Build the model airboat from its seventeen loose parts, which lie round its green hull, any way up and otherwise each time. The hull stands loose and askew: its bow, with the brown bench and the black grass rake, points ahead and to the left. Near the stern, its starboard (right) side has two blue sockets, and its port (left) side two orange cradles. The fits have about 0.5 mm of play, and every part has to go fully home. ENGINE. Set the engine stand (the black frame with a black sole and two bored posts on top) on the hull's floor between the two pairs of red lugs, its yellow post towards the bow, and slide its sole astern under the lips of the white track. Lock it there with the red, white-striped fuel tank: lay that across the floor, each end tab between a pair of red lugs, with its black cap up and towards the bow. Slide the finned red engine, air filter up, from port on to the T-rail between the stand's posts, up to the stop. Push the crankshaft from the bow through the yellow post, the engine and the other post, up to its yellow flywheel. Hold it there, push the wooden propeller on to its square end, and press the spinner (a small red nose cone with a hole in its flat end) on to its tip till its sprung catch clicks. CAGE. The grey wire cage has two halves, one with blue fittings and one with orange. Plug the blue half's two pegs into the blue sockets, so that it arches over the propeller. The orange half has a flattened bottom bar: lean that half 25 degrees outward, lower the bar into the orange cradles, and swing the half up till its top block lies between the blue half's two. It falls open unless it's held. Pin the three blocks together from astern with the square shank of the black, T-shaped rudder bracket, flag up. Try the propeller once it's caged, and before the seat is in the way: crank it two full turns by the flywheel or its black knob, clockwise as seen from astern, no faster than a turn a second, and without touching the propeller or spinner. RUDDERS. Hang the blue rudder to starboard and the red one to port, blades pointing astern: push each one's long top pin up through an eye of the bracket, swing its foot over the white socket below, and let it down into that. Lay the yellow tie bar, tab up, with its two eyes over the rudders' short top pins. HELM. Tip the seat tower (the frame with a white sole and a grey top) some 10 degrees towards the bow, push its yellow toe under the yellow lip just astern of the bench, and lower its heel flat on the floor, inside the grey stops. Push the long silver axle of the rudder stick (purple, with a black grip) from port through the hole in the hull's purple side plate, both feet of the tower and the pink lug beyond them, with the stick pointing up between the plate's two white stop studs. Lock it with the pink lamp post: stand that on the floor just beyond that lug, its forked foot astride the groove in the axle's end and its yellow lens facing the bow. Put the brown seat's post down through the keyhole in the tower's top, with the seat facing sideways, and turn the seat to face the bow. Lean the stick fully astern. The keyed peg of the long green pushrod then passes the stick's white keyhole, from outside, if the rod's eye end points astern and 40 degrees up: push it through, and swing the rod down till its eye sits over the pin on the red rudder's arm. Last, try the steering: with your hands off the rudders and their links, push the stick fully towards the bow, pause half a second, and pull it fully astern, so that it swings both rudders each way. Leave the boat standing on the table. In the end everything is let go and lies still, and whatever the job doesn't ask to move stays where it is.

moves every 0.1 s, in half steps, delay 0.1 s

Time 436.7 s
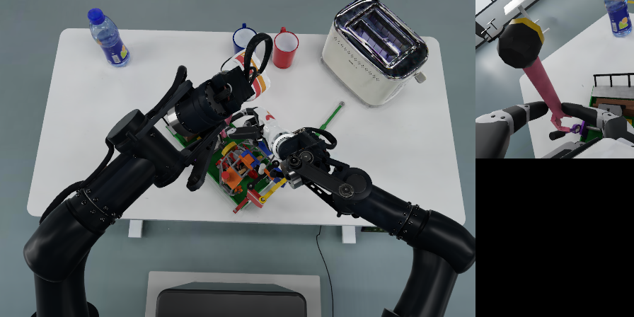C574 R499691325408536515533551580012e582644257 L506664327468595507567517572031e450618257

L498504500
L498504502
hold
hold
